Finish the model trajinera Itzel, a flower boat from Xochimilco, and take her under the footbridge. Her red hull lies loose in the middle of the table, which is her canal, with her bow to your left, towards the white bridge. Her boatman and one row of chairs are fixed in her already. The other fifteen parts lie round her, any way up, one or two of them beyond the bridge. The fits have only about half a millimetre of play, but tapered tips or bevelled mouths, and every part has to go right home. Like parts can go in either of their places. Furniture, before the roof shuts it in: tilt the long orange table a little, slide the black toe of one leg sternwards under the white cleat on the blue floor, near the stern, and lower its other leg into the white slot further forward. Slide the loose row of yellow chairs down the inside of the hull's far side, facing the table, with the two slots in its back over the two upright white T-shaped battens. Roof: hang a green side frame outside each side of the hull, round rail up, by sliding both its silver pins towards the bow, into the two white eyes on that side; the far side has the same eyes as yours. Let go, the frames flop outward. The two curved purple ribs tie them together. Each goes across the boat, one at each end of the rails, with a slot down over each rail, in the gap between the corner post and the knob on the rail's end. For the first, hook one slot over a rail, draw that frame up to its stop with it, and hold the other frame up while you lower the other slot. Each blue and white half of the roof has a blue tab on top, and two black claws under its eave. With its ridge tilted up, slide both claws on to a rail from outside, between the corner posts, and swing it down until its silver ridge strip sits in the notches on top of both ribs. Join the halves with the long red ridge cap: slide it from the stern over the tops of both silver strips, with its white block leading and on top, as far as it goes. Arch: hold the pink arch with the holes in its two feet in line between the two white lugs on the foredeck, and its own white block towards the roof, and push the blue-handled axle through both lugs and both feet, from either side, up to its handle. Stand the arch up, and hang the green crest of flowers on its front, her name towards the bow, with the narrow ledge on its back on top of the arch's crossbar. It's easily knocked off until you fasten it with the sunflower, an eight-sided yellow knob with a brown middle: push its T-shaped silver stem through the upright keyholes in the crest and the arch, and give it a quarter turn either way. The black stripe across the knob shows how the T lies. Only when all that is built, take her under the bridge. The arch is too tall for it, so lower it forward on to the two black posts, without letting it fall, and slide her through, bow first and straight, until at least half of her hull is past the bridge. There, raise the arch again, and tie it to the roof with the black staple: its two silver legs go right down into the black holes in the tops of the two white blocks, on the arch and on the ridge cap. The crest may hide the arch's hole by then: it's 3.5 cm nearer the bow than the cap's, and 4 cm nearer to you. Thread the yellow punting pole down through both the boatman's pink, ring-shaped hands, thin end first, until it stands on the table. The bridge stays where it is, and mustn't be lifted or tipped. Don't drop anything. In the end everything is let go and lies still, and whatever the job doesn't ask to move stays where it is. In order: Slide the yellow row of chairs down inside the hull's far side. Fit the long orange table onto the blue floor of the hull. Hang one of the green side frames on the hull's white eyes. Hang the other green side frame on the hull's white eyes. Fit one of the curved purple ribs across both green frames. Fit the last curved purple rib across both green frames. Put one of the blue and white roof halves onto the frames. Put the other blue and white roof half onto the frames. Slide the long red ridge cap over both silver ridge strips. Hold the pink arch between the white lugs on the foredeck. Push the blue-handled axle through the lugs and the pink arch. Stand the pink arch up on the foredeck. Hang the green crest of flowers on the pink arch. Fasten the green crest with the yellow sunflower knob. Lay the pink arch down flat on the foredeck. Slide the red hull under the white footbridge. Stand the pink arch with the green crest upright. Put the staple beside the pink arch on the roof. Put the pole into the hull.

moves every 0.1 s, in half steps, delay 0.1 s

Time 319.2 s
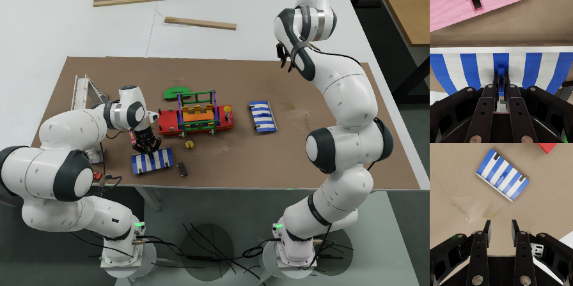C563 R580705442500600500427501568033e593653325 L434775368512589456597499525009e403647301

L499498501499500501492
hold
hold
hold
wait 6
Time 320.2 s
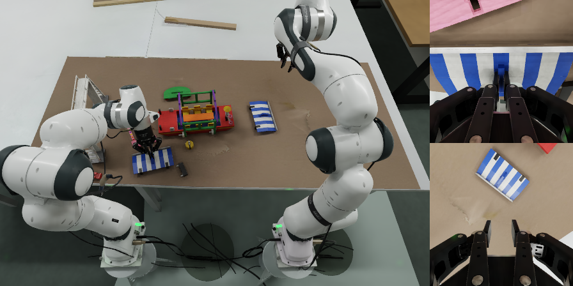C563 R580705442500600500427501568033e593653325 L434775369512589456597500525009e403647302

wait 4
L499488499
L499476499
L499448501501504499492
L499424501503506497492
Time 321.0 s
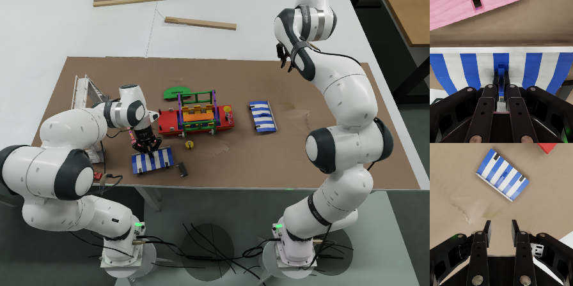C563 R580705442500600500427501568033e593653325 L434774368511588455597500525009e403647301

L502402507508518491492
L505390510512532487492
L506394511514544481492
L509400511516550476492
